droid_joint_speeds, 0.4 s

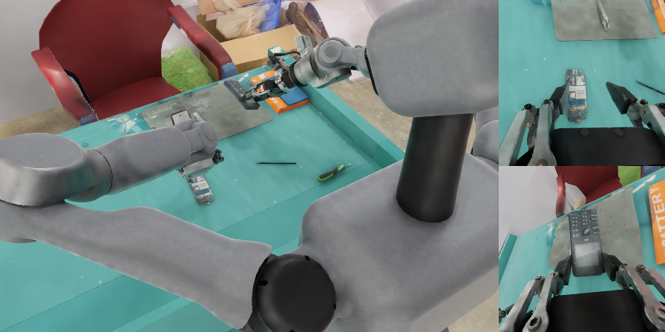R joints 21 37 -58 86 127 -29 19, 684 -128 100, 58 49 -64, 19 -86 -48, 54. L joints 125 49 -79 -113 -142 7 -36, 539 98 63, 53 -25 -81, -18 -97 18, 64. Camera -210 388 877, 61 -35 -71, -50 -87 0

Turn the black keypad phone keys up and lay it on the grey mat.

[0.19, 0.67, -0.26, -0.54, 0.16, -0.25, 1.04, 0.58, 0.04, 0.31, 0.04, 0.05, -0.17, -0.05, -0.38, 0.28]
